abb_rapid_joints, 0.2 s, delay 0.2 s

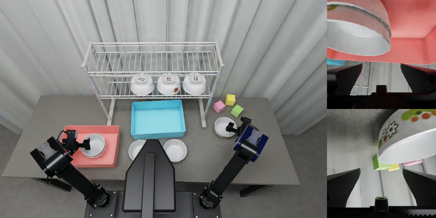R joints -38 125 59 29 -20 -5, 432 -507 88, 77 -17 -61, 33 93 16, 84. L joints 48 109 38 18 43 36, 325 441 129, 79 -11 -60, 9 99 -7, 83. Camera -119 -47 1142, 55 1 -84, 1 -100 -1
T_ROB_R: MoveAbsJ [-38.5,125.2,58.8,29.5,-19.5,-5.3], vmax, fine, tool0;
T_ROB_R: g_MoveTo 83.6;
T_ROB_L: MoveAbsJ [48.4,108.6,38.2,18.1,42.9,36.2], vmax, fine, tool0;
T_ROB_L: g_MoveTo 83.0;

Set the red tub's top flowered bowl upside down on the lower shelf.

T_ROB_R: g_MoveTo 83.5;
T_ROB_L: MoveAbsJ [50.8,111.1,39.7,15.8,44.4,35.9], vmax, fine, tool0;
T_ROB_L: g_MoveTo 83.7;
